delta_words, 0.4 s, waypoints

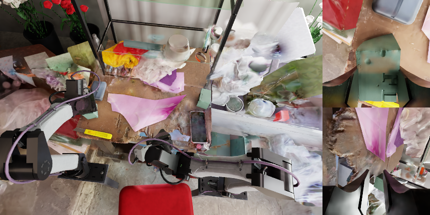R 19 752 270, -35 51 79, -6 -85 52, 23. L -345 807 419, -13 83 54, 98 0 22, 51. Camera 864, 2 88 47, 100 -2 0

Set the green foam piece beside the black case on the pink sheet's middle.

R down 1 tipaway 0 open 1 L right 11 up 33 tipaway 0 close 14
